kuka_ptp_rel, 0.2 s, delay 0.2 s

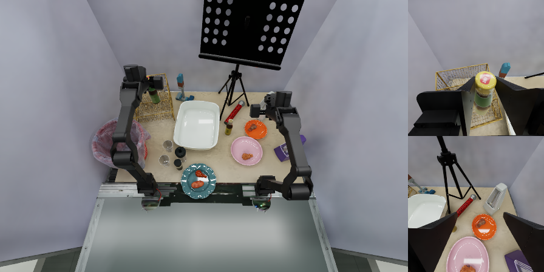R joints 1 71 75 -43 0 0, 360 -300 292, 78 1 -63, 2 -100 0, 86. L joints 1 96 99 -29 1 1, 507 308 345, 90 -1 -44, -1 -100 0, 28. Camera -166 13 950, 48 0 -88, 0 -100 0

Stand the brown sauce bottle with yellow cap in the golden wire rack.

R: GRIP(86.0)
L: PTP_REL {A1 3.23, A2 3.32, A3 3.36, A4 0.01, A5 -0.65, A6 -0.13}
L: GRIP(0.0)
